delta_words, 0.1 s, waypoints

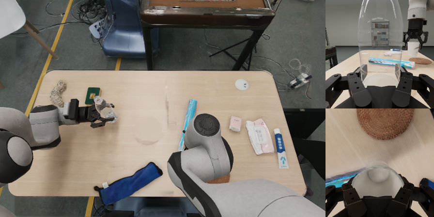R 119 771 152, 1 100 1, -52 1 -85, 66. L -241 757 315, 100 -1 9, 9 1 -100, 54. Camera 891, 0 91 40, 100 0 0

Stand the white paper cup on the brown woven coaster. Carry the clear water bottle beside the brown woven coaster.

R right 42 up 10 near 34 ccw 8 open 1 L right 51 up 20 near 10 tipnear 1 open 1
